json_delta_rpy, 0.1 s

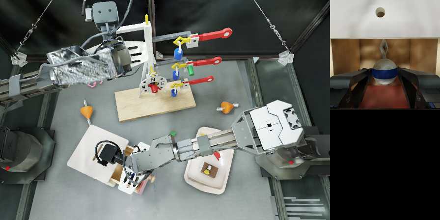R -69 60 47, 8 18 -98, 91 -41 -1, 43. L 179 88 336, 66 14 -74, -21 98 0, 20. Camera -196 -27 821, 42 -2 -91, -2 -100 1

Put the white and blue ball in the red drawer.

{"right": {"position": {"x": 0.2, "y": 0.4, "z": 0.0}, "rotation": {"roll": 0.2, "pitch": 0.1, "yaw": 0.0}, "grip": 0.91}, "left": {"grip": 0.15}}
